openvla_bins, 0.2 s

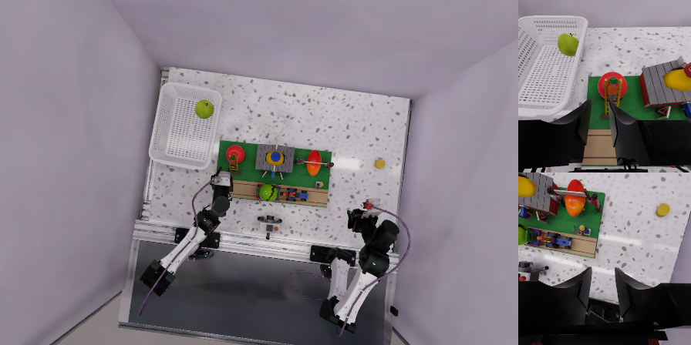R 360 149 1193, -12 -67 73, 99 -8 9, 38. L -139 -11 1281, 8 -94 34, 100 9 2, 30. Camera 1429, -1 -4 -100

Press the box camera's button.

88 122 136 90 105 126 0 90 126 113 106 116 129 89
